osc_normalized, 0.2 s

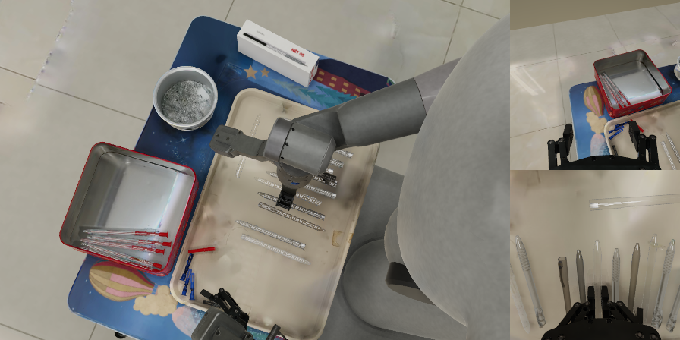R 216 -54 22, 0 0 -100, -2 -100 0, 7. L 266 212 233, 82 -14 -55, -18 -98 -2, 70. Camera 182 208 1107, 9 -25 -96, -94 -35 0

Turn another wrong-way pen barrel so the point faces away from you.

[0.005, -0.002, -0.036, 0.004, 0.001, 0.000, 1.00, 0.000, 0.000, 0.000, 0.000, 0.000, 0.000, -1.00]
